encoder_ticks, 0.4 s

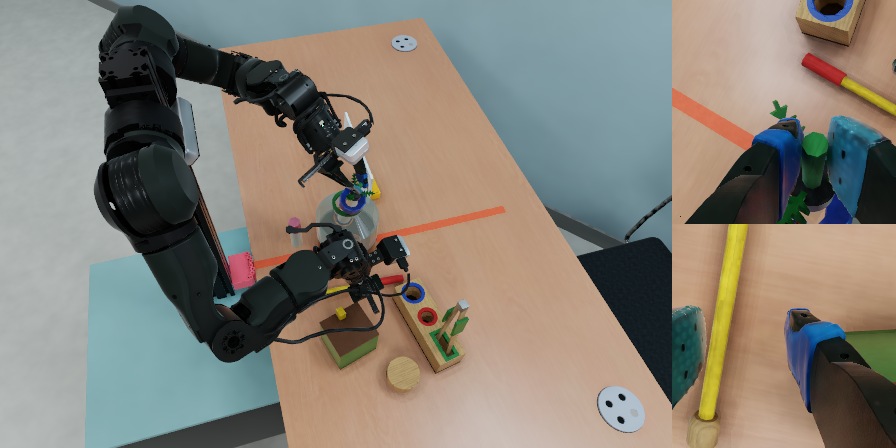R joints 15 33 -28 90 46 -14 -64, 294 -154 99, 30 20 -94, 14 -98 -16, 27. L joints -47 -21 58 109 -39 2 72, 308 -53 266, 45 -50 -74, -86 -47 -21, 8. Camera 122 -561 922, 15 55 -82, 96 -27 0
2220,2427,1724,3068,2574,1890,1315,27,1510,1810,2703,3283,1604,2074,2870,8

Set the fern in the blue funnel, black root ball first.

2329,2354,1716,2893,2609,1895,1256,26,1500,1794,2725,3282,1592,2087,2857,6
